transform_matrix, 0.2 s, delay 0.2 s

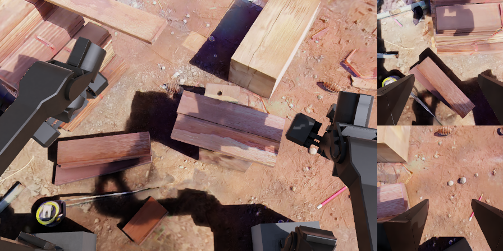R 235 -355 228, 37 -22 -90, -51 -86 1, 56. L 323 223 258, 25 33 -91, 77 -64 -2, 86. Camera 13 -28 975, 34 -2 -94, -4 -100 1
right matrix: 0.778 -0.509 0.369 0.235 -0.457 -0.861 -0.225 -0.355 0.432 0.007 -0.902 0.228; gripper: 0.056
left matrix: 0.591 0.766 0.254 0.323 0.690 -0.643 0.333 0.223 0.418 -0.021 -0.908 0.258; gripper: 0.086

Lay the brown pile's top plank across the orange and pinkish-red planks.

right matrix: 0.575 -0.782 0.240 0.172 -0.716 -0.623 -0.314 -0.398 0.395 0.008 -0.919 0.135; gripper: 0.058
left matrix: 0.150 0.988 0.036 0.310 0.913 -0.153 0.377 0.191 0.378 -0.024 -0.925 0.178
